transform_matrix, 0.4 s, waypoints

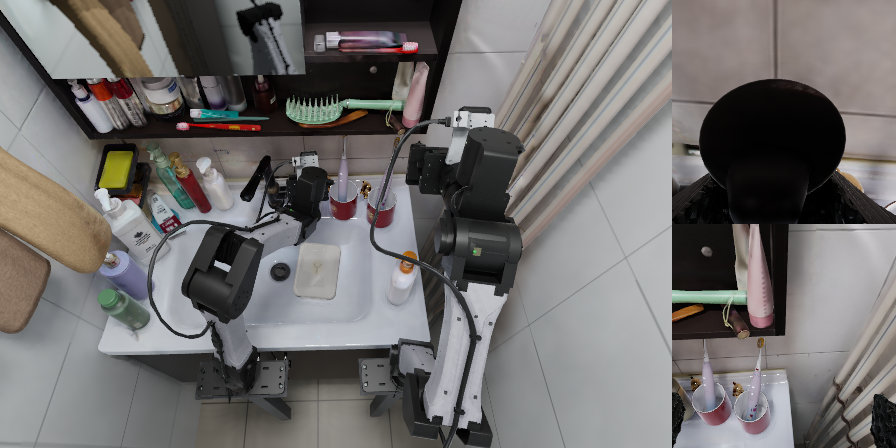R 265 -222 483, 93 -8 -37, -9 -100 0, 94. L 485 36 161, 92 7 -38, 7 -100 1, 44. Camera -160 -32 946, 53 -1 -85, -2 -100 -1
right matrix: 0.368 -0.090 0.925 0.265 -0.035 -0.996 -0.083 -0.222 0.929 -0.001 -0.370 0.483; gripper: 0.094
left matrix: 0.374 0.073 0.924 0.485 0.032 -0.997 0.065 0.036 0.927 0.005 -0.376 0.161; gripper: 0.044

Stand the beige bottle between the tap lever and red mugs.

right matrix: 0.367 -0.089 0.926 0.265 -0.034 -0.996 -0.082 -0.222 0.930 -0.002 -0.369 0.483
left matrix: 0.382 0.066 0.922 0.484 0.029 -0.998 0.059 0.036 0.924 0.005 -0.383 0.159; gripper: 0.074
